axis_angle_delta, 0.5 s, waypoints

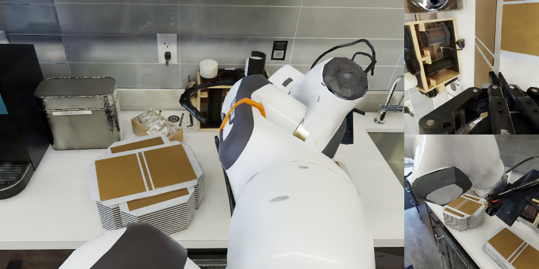R 555 -392 289, 66 4 -75, -75 3 -66, 3. Camera -106 -212 777, 79 1 -62, 3 -100 2

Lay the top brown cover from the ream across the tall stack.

position: 3.4 20.9 3.2; rotation: 0.06 0.39 -0.92 44.2; gripper: 0.0
